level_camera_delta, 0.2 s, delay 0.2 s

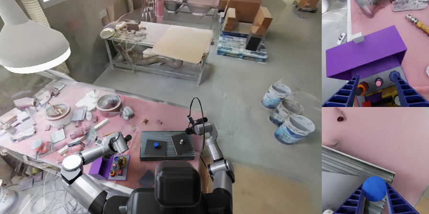R 255 1069 684, -23 82 52, 91 0 41, 36. L -374 1031 450, -56 82 12, 34 10 93, 61. Camera 1234, 1 75 66, 100 -2 0

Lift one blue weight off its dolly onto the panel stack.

R515523519500500501493 L556499517492526494501
